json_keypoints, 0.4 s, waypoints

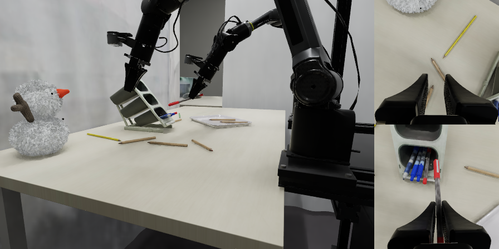R 384 -51 134, 52 10 -85, 25 -97 4, 8. L 462 223 170, 35 12 -93, 46 -89 5, 24. Camera 43 771 181, 40 -90 -18, -91 -40 0
{"right": {"points": [321.3, -63.3, 235.2, 380.7, -37.5, 133.2, 387.7, -65.0, 134.3]}, "left": {"points": [419.9, 208.1, 281.2, 471.6, 203.6, 170.8, 451.7, 242.3, 168.6]}}

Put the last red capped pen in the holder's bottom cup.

{"right": {"points": [324.5, -35.4, 241.0, 378.7, -15.3, 135.4, 382.6, -36.3, 135.5]}, "left": {"points": [420.0, 208.1, 281.1, 471.6, 203.5, 170.7, 451.5, 242.6, 168.5]}}
